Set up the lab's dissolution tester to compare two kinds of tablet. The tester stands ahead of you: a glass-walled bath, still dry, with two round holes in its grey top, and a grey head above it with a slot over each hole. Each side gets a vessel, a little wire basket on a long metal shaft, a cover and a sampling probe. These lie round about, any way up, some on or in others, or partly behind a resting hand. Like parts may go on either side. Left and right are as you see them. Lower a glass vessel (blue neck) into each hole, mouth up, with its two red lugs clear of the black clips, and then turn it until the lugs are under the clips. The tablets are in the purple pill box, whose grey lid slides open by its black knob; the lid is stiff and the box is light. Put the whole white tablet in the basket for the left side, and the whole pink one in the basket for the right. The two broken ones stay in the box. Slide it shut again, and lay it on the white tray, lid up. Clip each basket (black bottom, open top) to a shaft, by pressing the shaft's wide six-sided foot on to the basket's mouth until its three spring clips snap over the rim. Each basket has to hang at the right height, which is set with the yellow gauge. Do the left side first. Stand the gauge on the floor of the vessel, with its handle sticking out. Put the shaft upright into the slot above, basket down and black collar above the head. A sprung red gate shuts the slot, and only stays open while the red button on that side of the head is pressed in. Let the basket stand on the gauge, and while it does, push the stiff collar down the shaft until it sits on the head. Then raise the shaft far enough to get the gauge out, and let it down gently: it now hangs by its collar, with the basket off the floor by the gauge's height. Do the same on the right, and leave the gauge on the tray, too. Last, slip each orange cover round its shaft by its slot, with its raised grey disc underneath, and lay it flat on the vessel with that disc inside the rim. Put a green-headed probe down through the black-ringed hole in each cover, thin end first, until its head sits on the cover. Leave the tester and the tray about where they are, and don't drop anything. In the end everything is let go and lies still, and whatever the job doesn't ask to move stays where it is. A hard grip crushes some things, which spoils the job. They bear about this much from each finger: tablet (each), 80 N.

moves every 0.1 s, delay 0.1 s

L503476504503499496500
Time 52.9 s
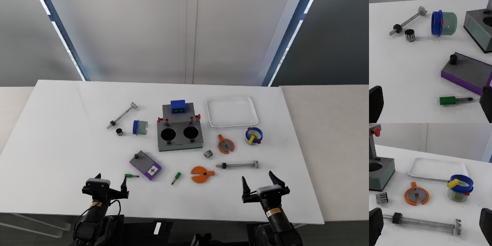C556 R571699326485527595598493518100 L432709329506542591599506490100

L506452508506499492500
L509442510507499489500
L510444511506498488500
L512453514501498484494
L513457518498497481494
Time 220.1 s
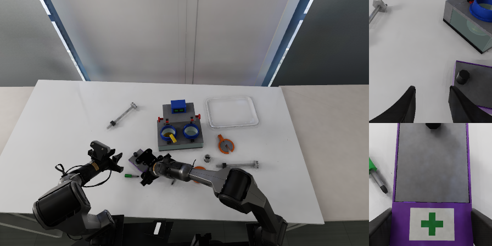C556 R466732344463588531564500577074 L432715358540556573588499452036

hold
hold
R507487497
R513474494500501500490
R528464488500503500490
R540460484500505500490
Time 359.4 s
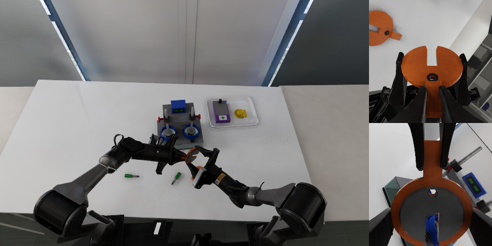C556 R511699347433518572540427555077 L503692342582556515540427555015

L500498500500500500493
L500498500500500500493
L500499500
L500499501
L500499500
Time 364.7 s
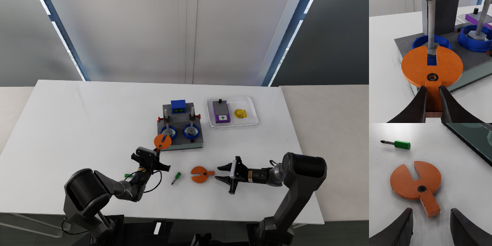C556 R540732341418551526530500595039 L475714361530536588594501467015

L504498511503500497490
L504496509503500497490
L503495506503500498490
L502494504503500498490
L501495504502499498490
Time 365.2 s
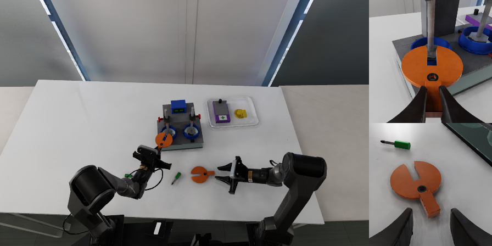C556 R540732341418551526530500595039 L476715363531536588594501467015

L501495504502499498490
L501495504502500498490
L501496503
L501497502
L501498501
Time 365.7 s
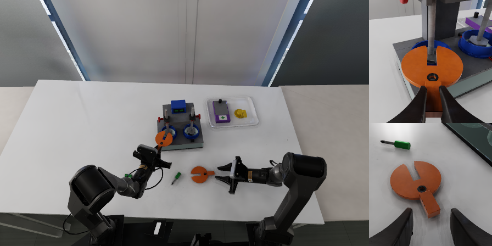C556 R540732341418551526530500595039 L476714364531534589594500467015

hold
hold
hold
L501500502500500500508
L501500504499500500500
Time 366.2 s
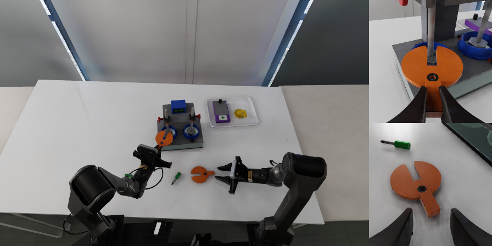C556 R540732341418551526530500595039 L476713364531534589594500467015

L501500505
L501502505497500501500
L502504506496500501500
L503505508496501502500
L504504509496501502500
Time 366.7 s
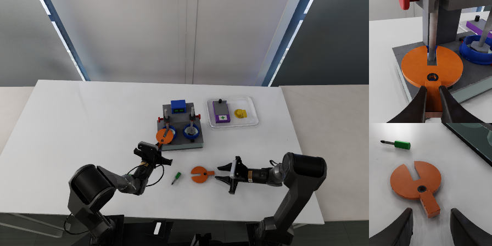C556 R540732341418551526530500595039 L477713367531534589595498468016

L504504510496501503500
L504505510496501503500
L504505510496501503500
L504505509497501503500
L504505509497501503500
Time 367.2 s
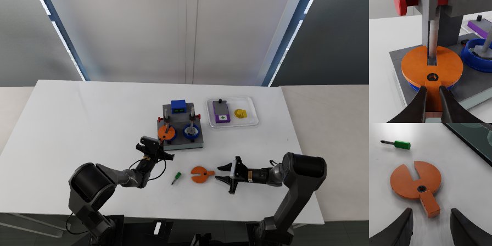C556 R540732341418551526530500595039 L479713372531537588595498468016

L503506507497501503500
L502506505498501502500
L501507502
L501507502
L501506502
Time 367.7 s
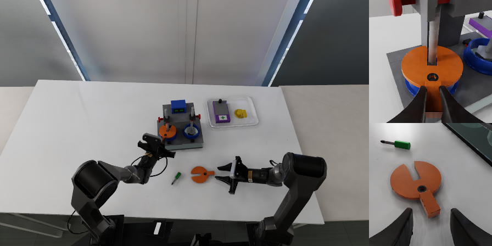C556 R540732341418551526530500595039 L480714375531539587594499467016

L501505502
L501504502
L501502503
L501501503501500499500
L501502503502500499500
